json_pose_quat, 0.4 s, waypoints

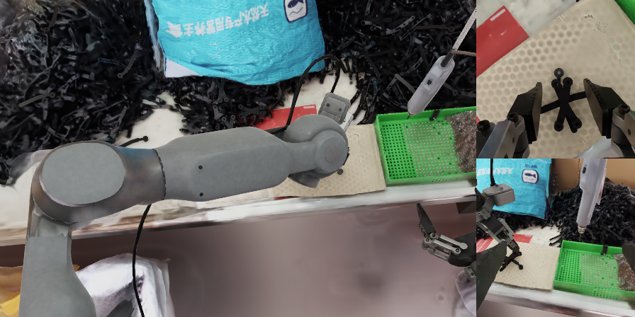R 425 -328 232, 93 27 -26, 28 -96 1, 100. L 574 -161 68, 35 -18 -92, -45 -89 0, 37. Camera 101 5 1143, 39 1 -92, 1 -100 0
{"right": {"position": [0.425, -0.328, 0.232], "rotation": [0.083, -0.787, -0.116, -0.601], "gripper": 0.100}, "left": {"position": [0.574, -0.161, 0.068], "rotation": [0.048, 0.953, -0.226, 0.196], "gripper": 0.037}}

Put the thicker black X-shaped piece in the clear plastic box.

{"left": {"position": [0.561, -0.156, 0.056], "rotation": [0.045, 0.958, -0.207, 0.194], "gripper": 0.032}}
